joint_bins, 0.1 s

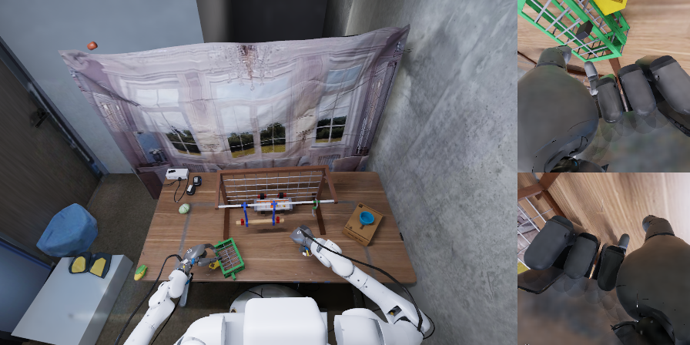R joints -58 -58 -20 -144 -55 -7 57, 410 -129 162, 10 -24 -97, -92 -40 1, 28, tips -50 -148 230, -49 -186 232, -17 -147 130, 6 -146 128, 25 -145 122. L joints 112 57 -23 -123 2 0 -1, 381 284 129, 8 -51 -86, 92 36 -13, 25, tips -78 148 218, -78 181 218, -37 148 124, -17 150 124, 3 154 118. Camera -89 39 1346, 63 2 -77, 0 -100 -3

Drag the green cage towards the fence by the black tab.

128 128 128 128 128 128 128 72 128 128 128 128 128 128 128 128 128 128 128 128 128 128 128 123 128 135 131 130 127 131 74 128 128 128 128 128 128 128 128 128 128 128 128 128 128 128
